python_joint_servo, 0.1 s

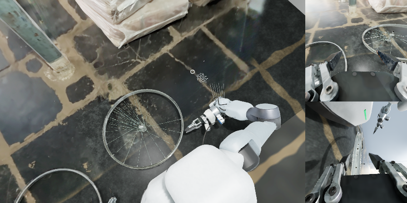R joints -58 31 -28 62 -105 42 76, 198 -237 181, 0 97 -24, 18 23 95, 61. L joints 145 -69 -64 -121 -33 -6 23, 171 389 295, 80 -14 -58, -16 -99 2, 101. Camera 133 76 1453, 27 -17 -95, -54 -84 0
right.servo_j([-1.018, 0.543, -0.480, 1.080, -1.824, 0.738, 1.329])
right.gripper.move(0.061)
left.servo_j([2.531, -1.212, -1.120, -2.104, -0.581, -0.112, 0.407])
left.gripper.move(0.101)

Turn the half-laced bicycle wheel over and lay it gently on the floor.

right.servo_j([-0.990, 0.576, -0.542, 1.080, -1.768, 0.712, 1.276])
right.gripper.move(0.060)
